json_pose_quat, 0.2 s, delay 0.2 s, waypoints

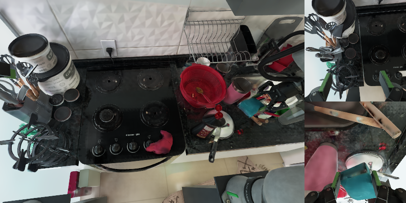R 372 -599 138, -2 45 -89, -100 -6 0, 63. L 352 333 469, 49 0 -87, -3 -100 -1, 91. Camera 75 -15 790, 47 -9 -88, -10 -99 5
{"right": {"position": [0.372, -0.599, 0.138], "rotation": [0.158, -0.708, 0.668, 0.166], "gripper": 0.063}, "left": {"position": [0.352, 0.333, 0.469], "rotation": [0.003, -0.968, 0.018, -0.251], "gripper": 0.091}}

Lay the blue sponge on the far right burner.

{"right": {"position": [0.381, -0.483, 0.198], "rotation": [0.200, -0.616, 0.754, 0.108], "gripper": 0.024}}
